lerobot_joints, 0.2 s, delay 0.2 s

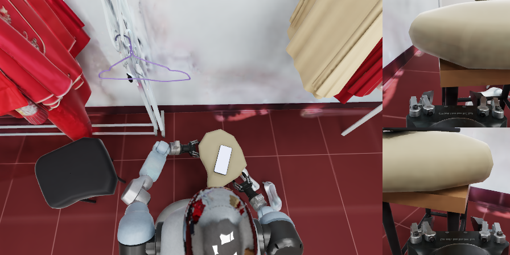R joints -96 73 34 85 9 23 -25, 304 -227 312, 84 41 -37, 44 -90 0, 66. L joints 30 -77 9 -38 -9 -23 58, 469 -60 304, 10 -92 -38, -99 -11 0, 66. Camera 52 47 1631, 39 -1 -92, -3 -100 0
{"right_j1.pos": -95.6, "right_j2.pos": 72.8, "right_j3.pos": 33.8, "right_j4.pos": 85.2, "right_j5.pos": 8.9, "right_j6.pos": 22.7, "right_j7.pos": -25.2, "right_grip.pos": 64, "left_j1.pos": 30.3, "left_j2.pos": -77.3, "left_j3.pos": 9.4, "left_j4.pos": -38.1, "left_j5.pos": -9.4, "left_j6.pos": -23.3, "left_j7.pos": 57.9, "left_grip.pos": 64}

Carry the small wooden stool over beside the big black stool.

{"right_j1.pos": -94.2, "right_j2.pos": 71.6, "right_j3.pos": 31.9, "right_j4.pos": 84.5, "right_j5.pos": 9.3, "right_j6.pos": 22.3, "right_j7.pos": -23.8, "right_grip.pos": 24, "left_j1.pos": 29.5, "left_j2.pos": -77.8, "left_j3.pos": 11.3, "left_j4.pos": -36.9, "left_j5.pos": -10.4, "left_j6.pos": -23.5, "left_j7.pos": 56.7, "left_grip.pos": 25}
